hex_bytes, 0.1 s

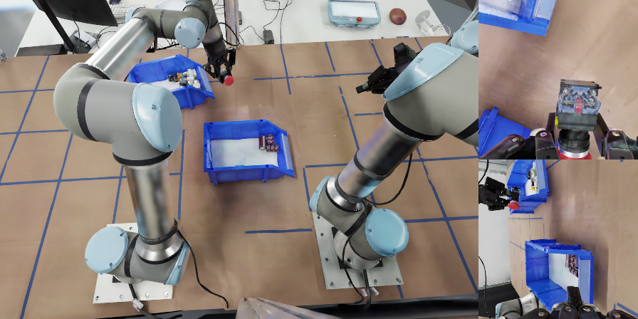R 401 693 621, -86 50 -5, 50 86 2, 0. L -66 753 744, 21 97 -10, 77 -10 63, 38. Camera 952, -1 89 46, 100 2 0

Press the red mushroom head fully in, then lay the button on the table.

800800800800800800FF06BC8768767C77C0727FF5
